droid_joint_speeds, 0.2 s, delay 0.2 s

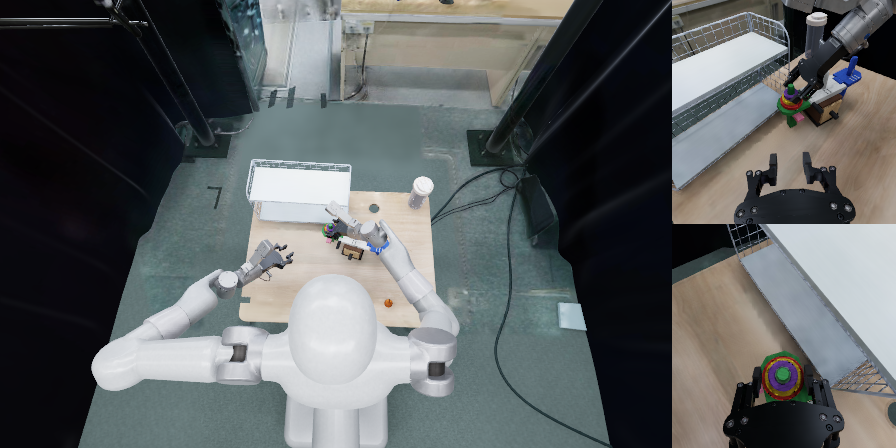R joints 28 17 -42 -84 10 46 30, 492 34 149, 38 59 -71, 84 -54 1, 52. L joints 8 81 37 -116 -54 -7 -7, 364 195 216, 62 -63 -47, -71 -70 0, 31. Camera -17 -4 1415, 38 2 -92, 3 -100 -1

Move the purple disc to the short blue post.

[0.00, 0.00, 0.00, 0.00, 0.00, 0.00, -0.01, 1.00, 0.00, 0.00, 0.00, 0.00, 0.00, 0.00, 0.00, 0.55]
